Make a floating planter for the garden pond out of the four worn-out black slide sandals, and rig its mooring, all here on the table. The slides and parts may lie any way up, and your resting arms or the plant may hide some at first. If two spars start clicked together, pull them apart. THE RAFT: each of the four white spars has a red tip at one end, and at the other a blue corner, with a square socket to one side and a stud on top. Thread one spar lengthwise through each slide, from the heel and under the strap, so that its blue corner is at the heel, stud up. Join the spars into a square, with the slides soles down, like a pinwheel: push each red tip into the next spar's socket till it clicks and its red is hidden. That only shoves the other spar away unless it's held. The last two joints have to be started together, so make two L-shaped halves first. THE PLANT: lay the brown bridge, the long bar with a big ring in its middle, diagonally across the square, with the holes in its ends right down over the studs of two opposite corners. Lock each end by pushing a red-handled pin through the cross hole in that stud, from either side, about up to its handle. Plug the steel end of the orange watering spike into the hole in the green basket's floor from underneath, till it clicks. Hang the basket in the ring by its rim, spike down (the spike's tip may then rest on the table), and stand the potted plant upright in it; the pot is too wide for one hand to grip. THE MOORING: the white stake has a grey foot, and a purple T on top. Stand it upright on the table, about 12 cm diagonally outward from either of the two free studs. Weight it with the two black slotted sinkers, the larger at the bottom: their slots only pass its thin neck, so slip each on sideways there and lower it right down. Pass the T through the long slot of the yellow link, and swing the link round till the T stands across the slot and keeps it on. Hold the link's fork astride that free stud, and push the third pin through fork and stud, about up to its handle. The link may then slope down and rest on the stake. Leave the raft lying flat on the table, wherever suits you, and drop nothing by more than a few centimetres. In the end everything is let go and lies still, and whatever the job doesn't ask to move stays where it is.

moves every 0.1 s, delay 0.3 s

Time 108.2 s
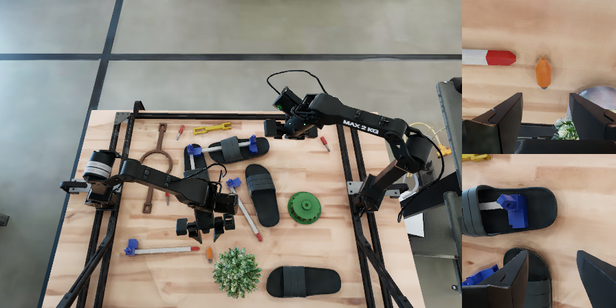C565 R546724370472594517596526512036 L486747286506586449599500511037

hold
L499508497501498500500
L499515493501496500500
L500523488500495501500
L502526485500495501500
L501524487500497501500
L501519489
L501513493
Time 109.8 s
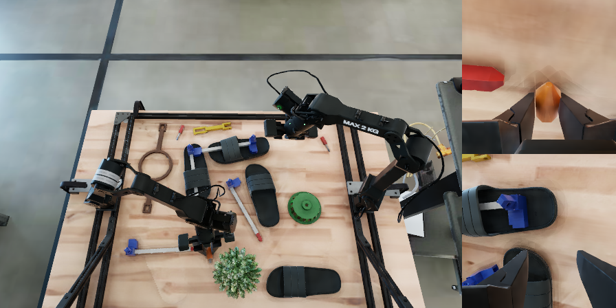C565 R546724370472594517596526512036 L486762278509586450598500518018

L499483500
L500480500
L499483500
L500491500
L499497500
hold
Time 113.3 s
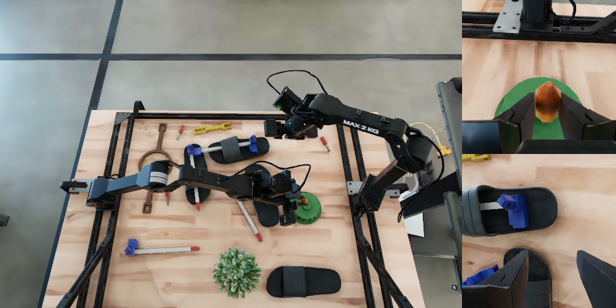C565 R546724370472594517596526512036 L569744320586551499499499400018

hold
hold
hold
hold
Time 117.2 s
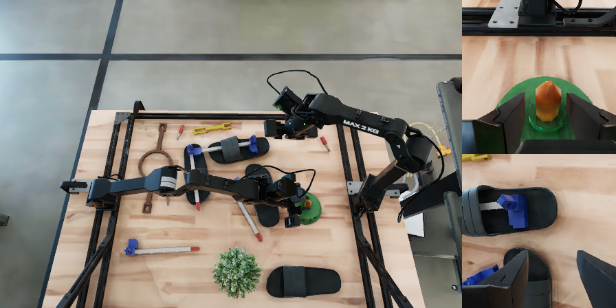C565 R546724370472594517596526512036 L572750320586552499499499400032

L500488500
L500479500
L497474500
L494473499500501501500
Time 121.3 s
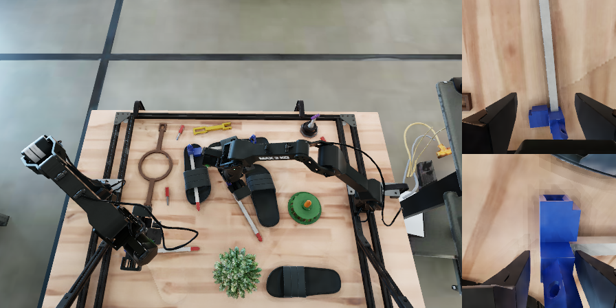C565 R502759339489599495549501413022 L433738283505600498498498400045

R500500500500500500479 L481506496501497503500
R500491500 L491503498
R500483500 L497501499
R501481500
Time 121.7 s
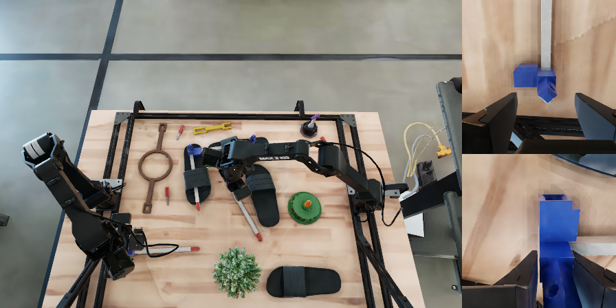C565 R502759339489599495549501413022 L421741280498600500505500400045

R500482500
R500490500
R500496500
hold
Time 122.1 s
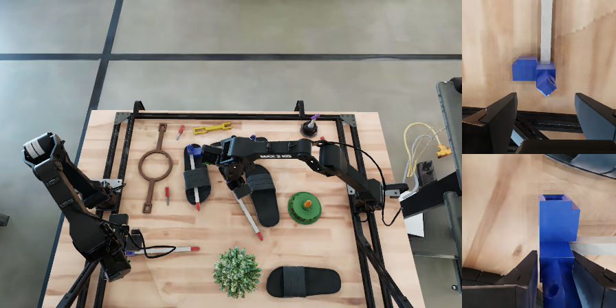C565 R502752339489599495549501413022 L421741280498600500506500400045

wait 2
R502489497501496500490 L500507499
R504479493501492500490 L500515500
R510465486502484500490 L500525500
R514457479502477499490 L500530500
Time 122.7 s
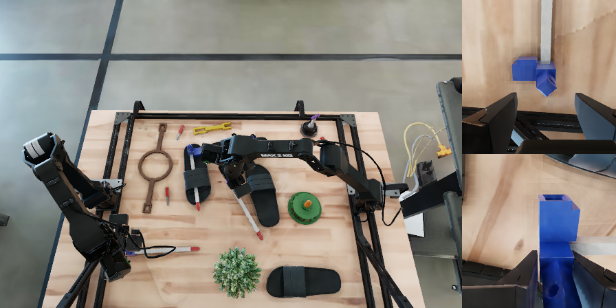C565 R502750339489599495550502413022 L421742280498600500506501400045

R517463474503470499490 L500527499
R519475470503466499490 L500521499
R520491468503464499490 L500515499
R521498467503463499490 L500512500
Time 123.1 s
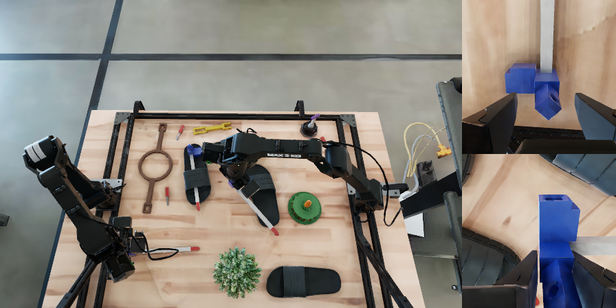C565 R507735331492600495573502432022 L421753280498600500506500400045

R522501468502463499490 L500506500500499500460
R521500468502463499490 L501502500500499500460
R521501468501463499490 L501500500499500500467
R521501467501463499490 L500500500500500500479
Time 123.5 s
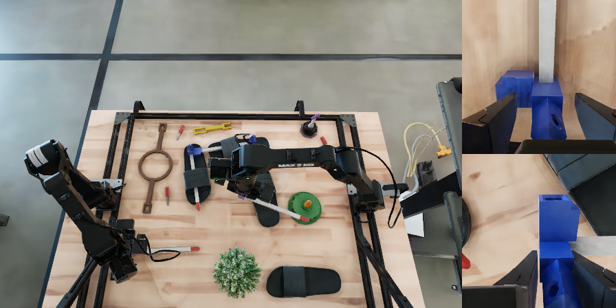C565 R515733318496600494597502477022 L420758280498600500506500400033

R522501467500463499490 L499500500500500500479
R521500467499463499490 L500499499500500500479
R521500468499463499490 L500491500
R521500468499463499490 L500482500
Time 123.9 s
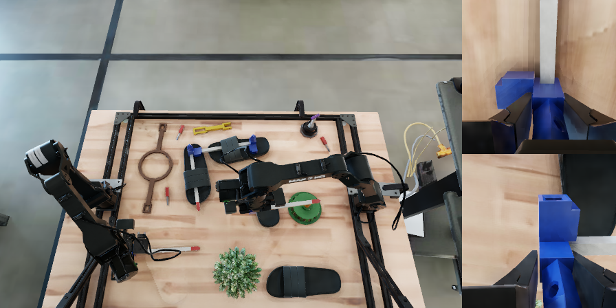C565 R524733303502600493594501534022 L420758280498600500506500400022

R521500468498463500490 L501480499
R521500468498463500490 L501483500
R522501467497463500490 L501490499
R521500468497463500490 L500496500
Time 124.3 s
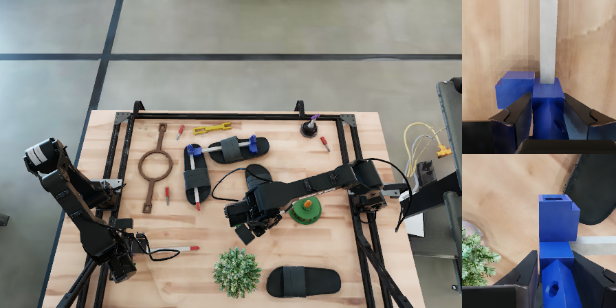C565 R532733292506599492569501572022 L420753280497600501506501400022

R521501468497463500490
R521501468496463500490
R519510471496467500490
R517518473496470500490
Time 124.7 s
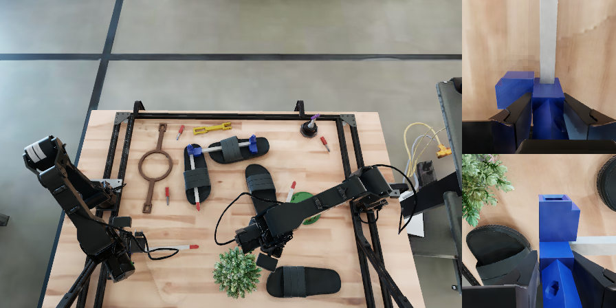C565 R540733279511599491525506597022 L420750280497600501506501400022

R512521484497478500490
R507520493498485500490
R500519511501494500490
R495518523502498500490
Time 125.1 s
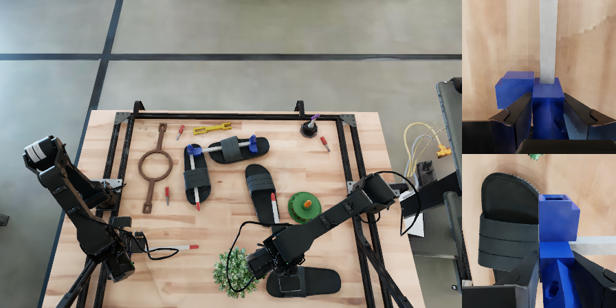C565 R547739269515598491482512598022 L420750280497600500506500400022

R492514531503500500490
R492511532503500501490
R492509533
R492509533502501501490
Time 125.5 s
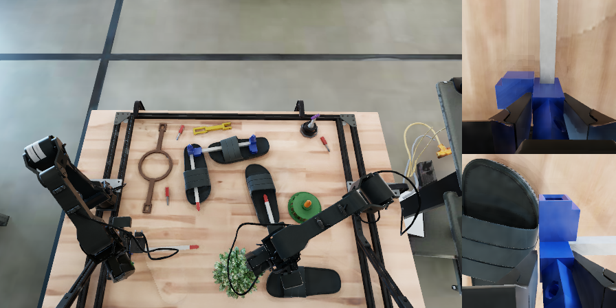C565 R545746278516598493479510597022 L420750280497600500506500400022

R491506533
R492506533503501500490
R491504534
R492503535502501500490
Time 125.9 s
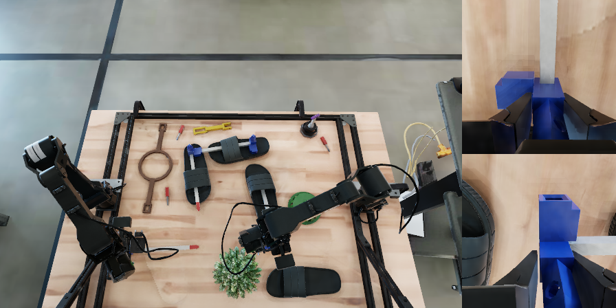C565 R542748290515599495480508598022 L420750280497600500506500400022

R493503533502501501490
R495505531502500501490
R498506524503500501490
R501507518503500500490
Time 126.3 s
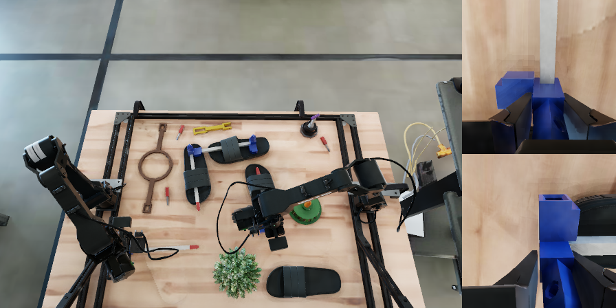C565 R539750303515599497481505598022 L420750280497600500506500400022

R501505509
R501502503
hold
hold
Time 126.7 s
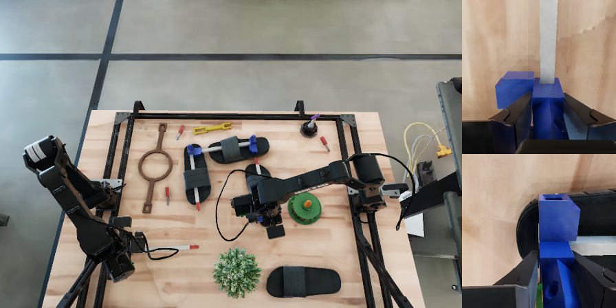C565 R539752310514599500481502598022 L420750280497600500506500400022

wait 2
R501500500500500500516 L504501505500506500490
R500500500500500500516 L507501511500513500490
R500500500500500500514 L513502520500523500490
L516503526500530500490
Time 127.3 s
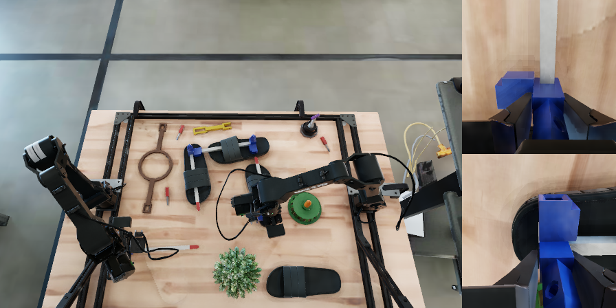C565 R539752311514599501481502598028 L421750281497600500501500400022

R499490500 L516503525500529500490
R500479500 L514503522501525499490
R501465496499497500540 L508510513500515499490
R503457491499494500540 L504516507500508500490
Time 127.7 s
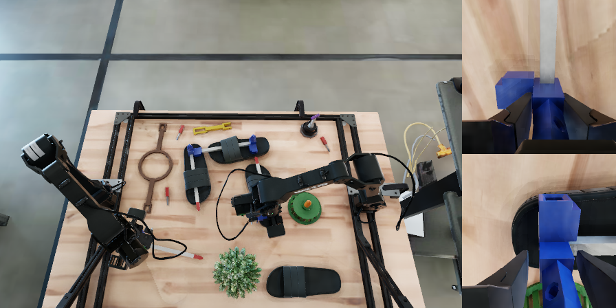C565 R538751310514599501481502598036 L427751289497600500468499405022

R505463483497488501530 L501516502
R506472478496483501511 L501513501
R508486468494475501500 L500507500
R511495461494470502500 L500502500
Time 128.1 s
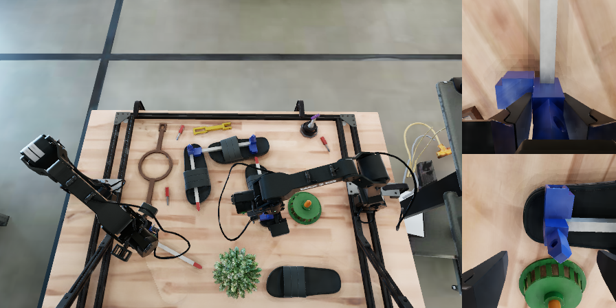C565 R540736308514599501473503596076 L430756293498600501455500411022

R513499455493467502500
R512499454493466503500
R512499454492465503500
R512499454492465504500
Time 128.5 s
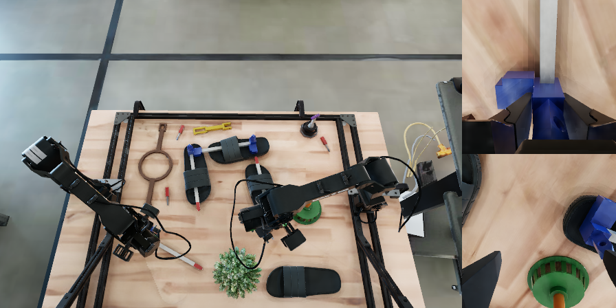C565 R544733291513599497434511574079 L430757293498600501454500411022

R512499454493466504500
R512499455493466505500
R511502460494470504500
R509506465495474504500
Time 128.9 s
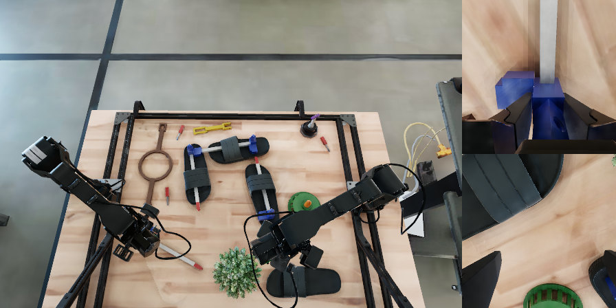C565 R548733275512599492409514539079 L430757293498600501454500411022

R506509476496482503500
R504509484497488502500
R502506493499495501500
R500502497
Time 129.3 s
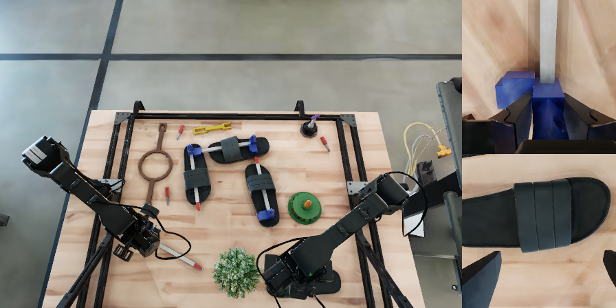C565 R552735261510599489401511503079 L430757293498600501454500411022

hold
hold
hold
R500507499 L500500500500500500516
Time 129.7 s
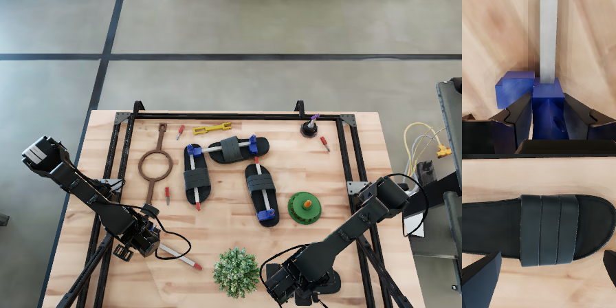C565 R552737259510599488401510498079 L430757293498600501454500411022

R502515498 L500500500500500500516
R503525496 L500500500500500500514
R504531495
R503528496 L500490500
R502521497 L500479500
R500515497 L500474500500496500510
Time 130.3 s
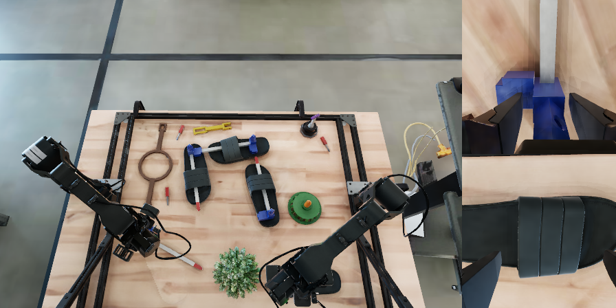C565 R553746258510599488401510498079 L430757293498600501454500411036

R501513498 L500475500500492500510
R501507499500500500460 L500484499500481499506
R501502500500500499460 L500491499500473499500
R500500500500500500460 L500495500500466500500
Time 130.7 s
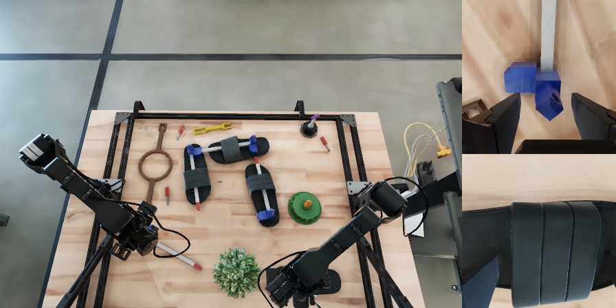C565 R554753257510599488401510498079 L429749293498600501459500409045

R500500500500500500460 L500494500500464500500
R501491500500500500460 L500495500500464500500
R500482500500500500460 L500495500500463500500
R499480500 L500495499500463499500
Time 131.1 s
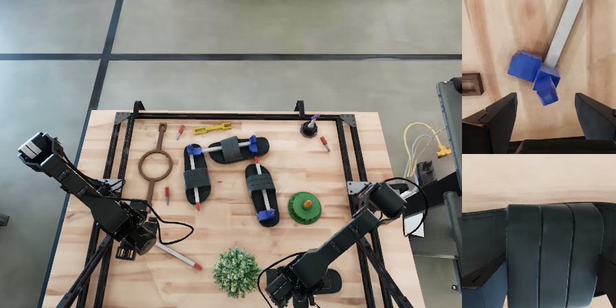C565 R554754257510599488401510498061 L429746293498600501502501400046

R499482500 L500494499500463499500
R500490500 L500495499500463500500
R500496500 L501495500500463500500
L500495500500468500500
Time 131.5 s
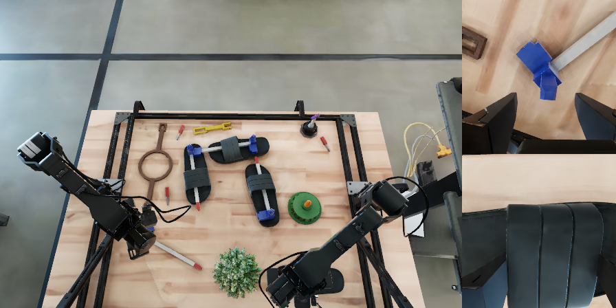C565 R554747257511599489401511499061 L429744293498600500551501414046

L500496500500472499500
L500497499500481499500
L500498500500487500500
L500498500500494500500
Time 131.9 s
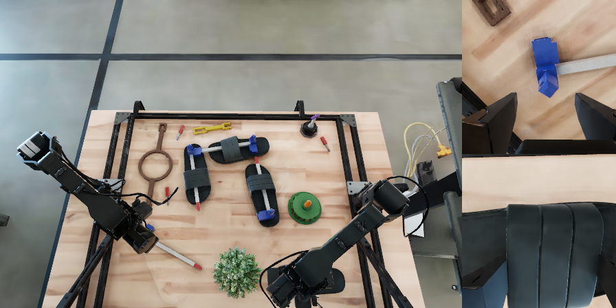C565 R554746257511599489401510499061 L429742293498600500584502445046

hold
hold
hold
hold
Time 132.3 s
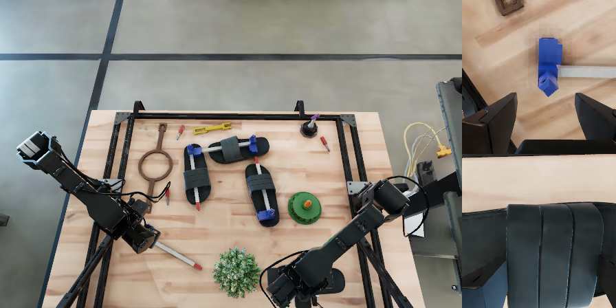C565 R554746257511599488401510499061 L429741293498600500590502456046

hold
R498488501499503501490 L501508500
R497478503498505502490 L501516500
R494458505497509504490 L501526500
R493445507497511504490 L501531500
R490441510497516504490 L501528500
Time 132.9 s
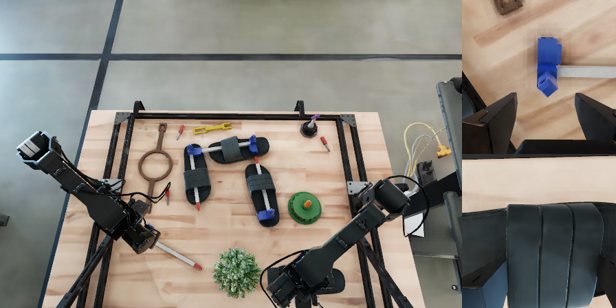C565 R554742257508599487400509501061 L429744293499600500590501456046

R488445513497520504490 L500522500
R483460515498526502490 L500516500
R480473518498530501490 L500512500
R478489521499534499490 L500507501500501500460
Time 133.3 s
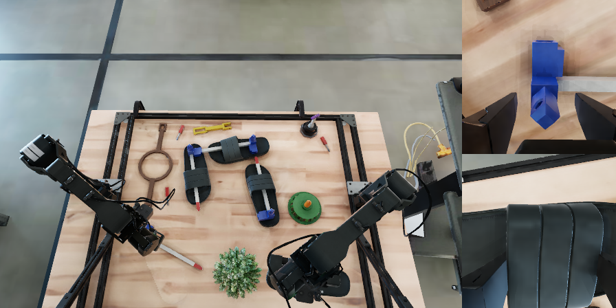C565 R550720261500598482402503522061 L430755292499600500590501456046

R476497522500537499490 L499503501500501500460
R476501522499538499490 L499501500500500500467
R476500523499538499490 L499500500500500501479
R476500523498537500490 L499500501500500501479
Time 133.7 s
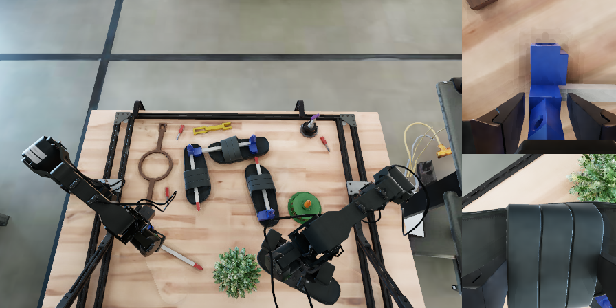C565 R541713269491598484422503563061 L430758293499600500589501455022

R476500522497537500490 L499500500500500500479
R476500522496537501490 L500492500
R476499522495537502490 L500483501
R476499523495537502490 L501481500
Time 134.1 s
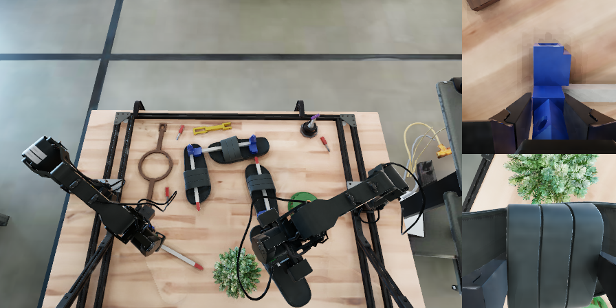C565 R532714277483598489464505593061 L430758293498600500589501455022

R476499523494537502490 L499483500
R475500523493537503490 L500491500
R475500522493537503490 L500497500
R475499522492537504490
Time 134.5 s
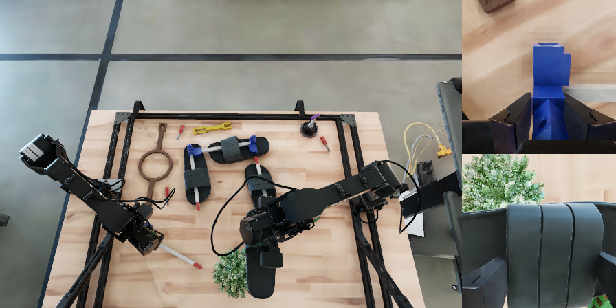C565 R523714286476597494515510598061 L430751293499600500589501455022

R476499522492536504490
R476501522491536505490
R476504522490536504490
R479517521492532501490
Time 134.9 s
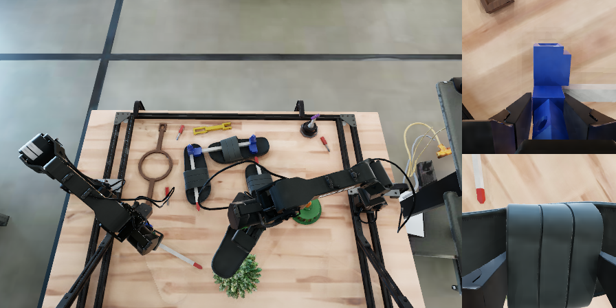C565 R513713295469595499560521577061 L430750293499600500589501455022

R482528518494528498490
R486547514497522492490
R488559511498518488490
R490561509500514487490
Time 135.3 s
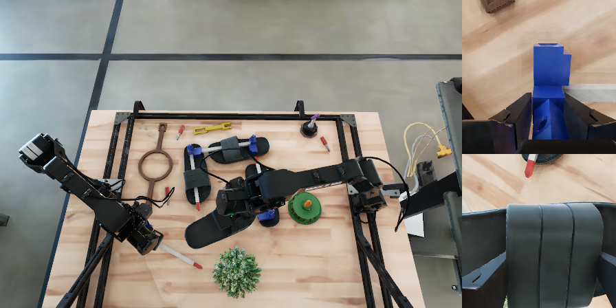C565 R504720303467594505587528541061 L430750293499600500589501455022

R492556508501512488490
R495542504501507492490
R497532502500503496490
R498521501
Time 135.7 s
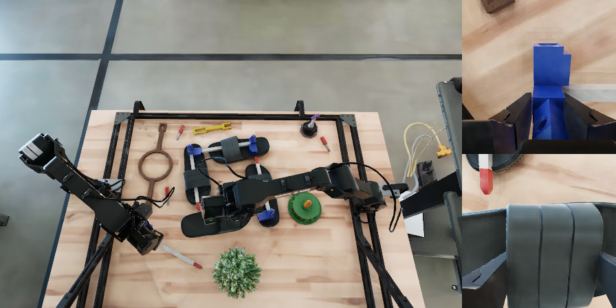C565 R501743307485598510597513521061 L430750293499600500589501455022

R499515500
R500507500
R500502500
hold
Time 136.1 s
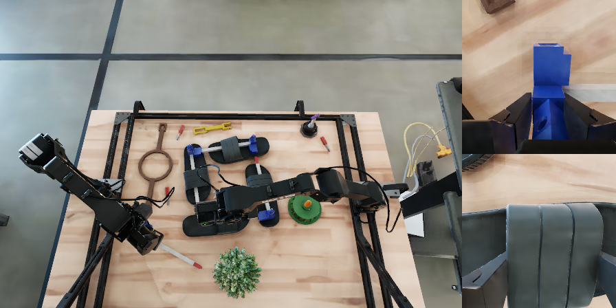C565 R500753307489599511598509518061 L430750293499600500589501455022

hold
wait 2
R500500500500500500516
R500500500500500500516
R500500500500500500514
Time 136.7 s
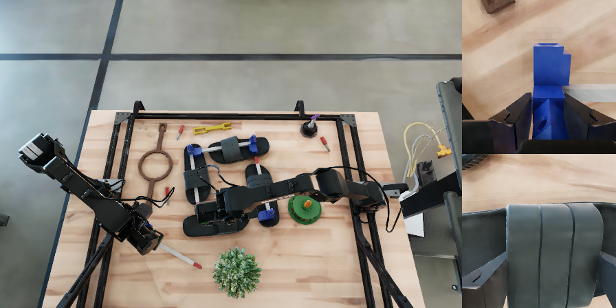C565 R500753307489599511598509518061 L430750293499600500589501455022

hold
hold
hold
hold
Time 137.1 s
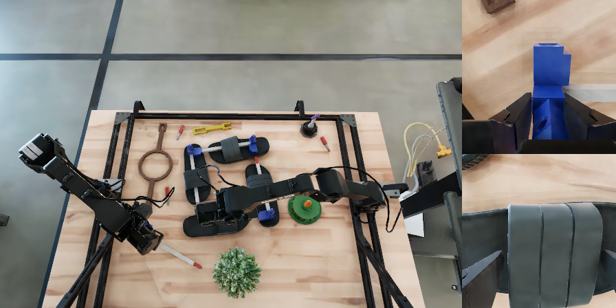C565 R500753307489599511598509518075 L430750293499600500589501455022

R501489500 L500491500500493501490
R501478500 L500484500500487503490
R505475498502501500471 L500477499499475505490
R509477496503501499471 L499474499499467506490
R527487490509502497481 L499480499500466506490
R544495486515503496500 L499488500501470506490
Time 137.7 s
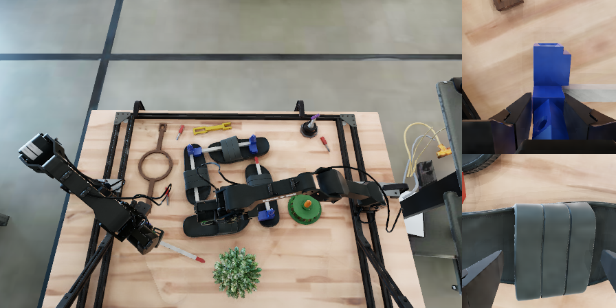C565 R501746307489599511598509518065 L430745293495600500595505471022

R558499486521502497500 L500495500501479504490
R564496489524501498500 L501498499500485502490
R559494496523500501500 L500500499500493501490
R551494500520499503500
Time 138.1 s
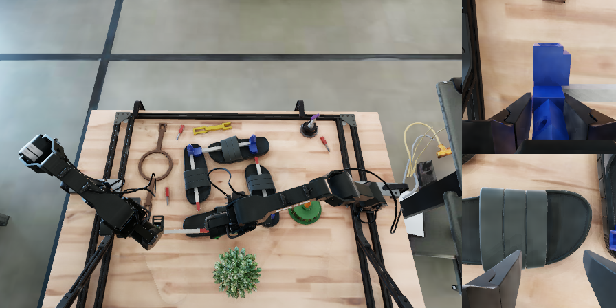C565 R517742302493595530598501517047 L430739293488599497598512513022

R537495504514499503500
R524496503509499503500
R511498502504500501500
R503500501
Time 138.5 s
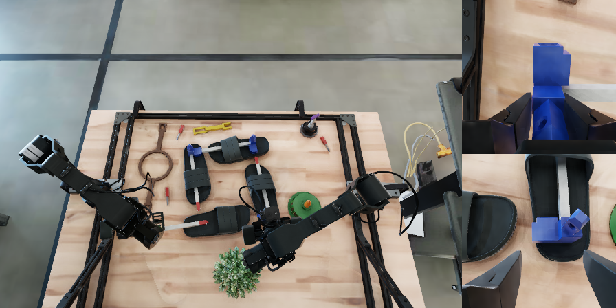C565 R537739301490583555598500519047 L429739293487599497597513519022

hold
hold
hold
hold
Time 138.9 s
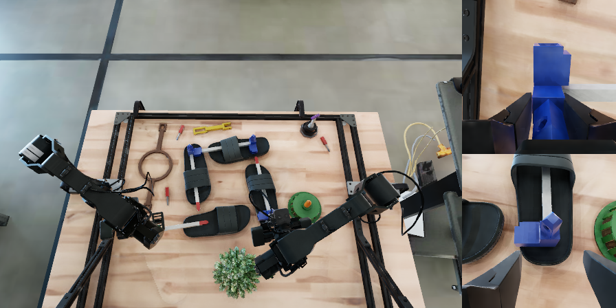C565 R539739302489581558598500519047 L430739292488599497597513519022

R499511507 L501501503500501500490
R497520514500500501500 L501503505500502500490
R496527518 L511509504501501499490
R496527519501500501500 L521513503501500498490
R497521516 L529513502500500497490
R498515511 L531511502500500497490
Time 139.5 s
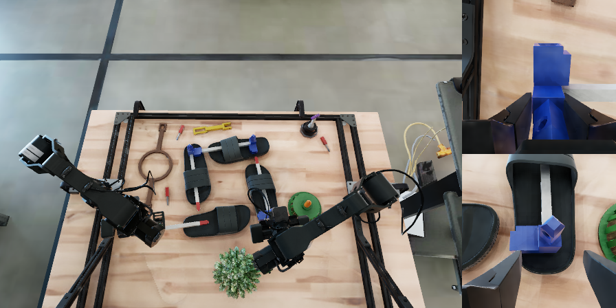C565 R539745306488581558598501519047 L431741293487599497598513517022

R499507505500500500460 L532508502
R500503502500500500460 L532507502501499498490
R500500500500500500466 L532506502501499497490
R500500500500500500479 L532506502
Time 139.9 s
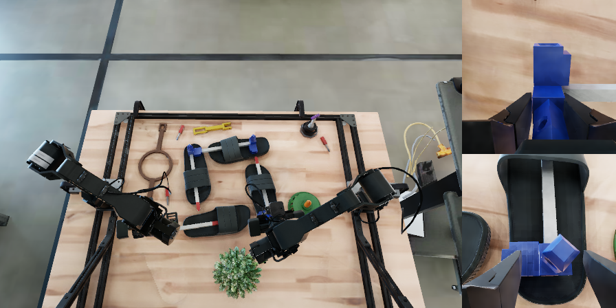C565 R538752311488580558598501518034 L443746294491600497598509518022

R500500500500500500479 L533504502500500498490
R500500500500500500479 L532502503
R500499500501500500490 L532501504500500498490
R501499501502499499490 L532502505
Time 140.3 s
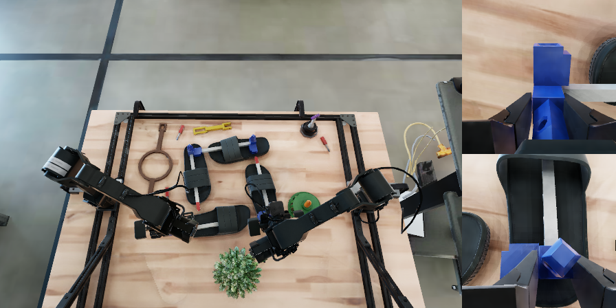C565 R538752311488581558598501518022 L457748295494600498598506518022

L524502506501499497490
L517503508501499497490
L508502505
L503501502
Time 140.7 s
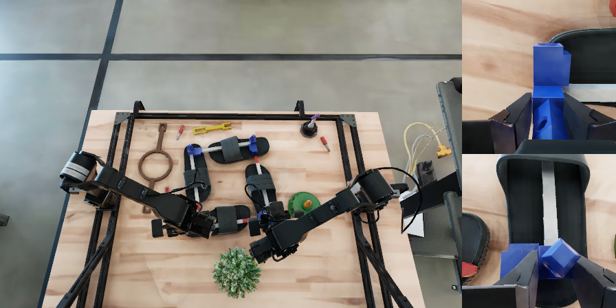C565 R538752311488580559598500519022 L468749297496600498598504518022

hold
hold
hold
L504501500
